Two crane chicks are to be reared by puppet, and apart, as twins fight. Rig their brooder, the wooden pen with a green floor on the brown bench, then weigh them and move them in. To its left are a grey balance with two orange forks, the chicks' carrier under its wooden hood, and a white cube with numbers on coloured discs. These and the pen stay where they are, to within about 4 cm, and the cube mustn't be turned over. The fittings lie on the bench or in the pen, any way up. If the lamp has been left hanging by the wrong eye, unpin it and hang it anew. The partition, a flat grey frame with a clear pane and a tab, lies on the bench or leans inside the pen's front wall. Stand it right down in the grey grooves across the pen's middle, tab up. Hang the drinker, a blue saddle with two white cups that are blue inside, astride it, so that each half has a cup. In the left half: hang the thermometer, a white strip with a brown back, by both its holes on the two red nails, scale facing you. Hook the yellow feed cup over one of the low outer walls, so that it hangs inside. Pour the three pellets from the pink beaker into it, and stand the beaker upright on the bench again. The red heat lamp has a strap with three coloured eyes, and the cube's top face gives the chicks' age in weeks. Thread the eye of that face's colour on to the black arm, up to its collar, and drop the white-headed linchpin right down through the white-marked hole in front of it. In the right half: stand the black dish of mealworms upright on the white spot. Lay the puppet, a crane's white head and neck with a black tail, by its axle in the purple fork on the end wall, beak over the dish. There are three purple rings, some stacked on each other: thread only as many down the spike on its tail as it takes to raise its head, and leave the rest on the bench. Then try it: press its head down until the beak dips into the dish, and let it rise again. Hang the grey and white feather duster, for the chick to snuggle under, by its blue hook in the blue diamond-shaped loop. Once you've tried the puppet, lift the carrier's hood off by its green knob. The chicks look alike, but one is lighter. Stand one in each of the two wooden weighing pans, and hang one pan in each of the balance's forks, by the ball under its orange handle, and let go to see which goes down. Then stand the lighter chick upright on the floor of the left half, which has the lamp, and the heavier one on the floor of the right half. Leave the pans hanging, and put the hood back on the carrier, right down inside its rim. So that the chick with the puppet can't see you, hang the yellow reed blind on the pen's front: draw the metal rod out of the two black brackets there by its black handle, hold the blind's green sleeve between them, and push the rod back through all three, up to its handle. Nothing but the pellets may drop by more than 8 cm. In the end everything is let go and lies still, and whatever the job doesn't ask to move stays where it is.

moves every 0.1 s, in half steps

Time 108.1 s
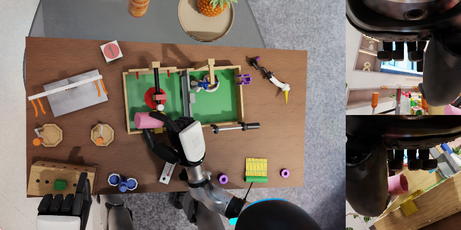C601 R521692234431540560474563427040e587661170 L483665205527549583500414551030e487626131

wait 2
R496502498499500484490
R490506499500500468490
R486504499502498456490
R482502501504498452490
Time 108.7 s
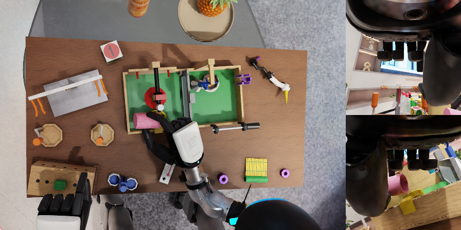C601 R519694233439553559486566426040e588661169 L483665205527549583500414551030e487626131

R486500501504498452490
R488496503506500452490
R488490503506500454490
R488486503506500454490
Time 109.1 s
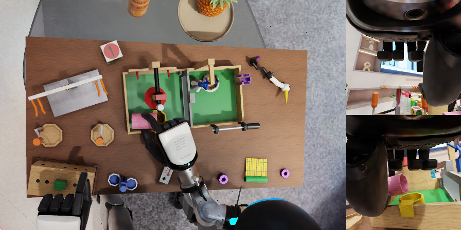C601 R517695233456569558506566425040e585661171 L483665205527549583500414551030e487626131

R490486501506498454490
R490486501508498452490
R502480498512498461490
R514478495515496471490
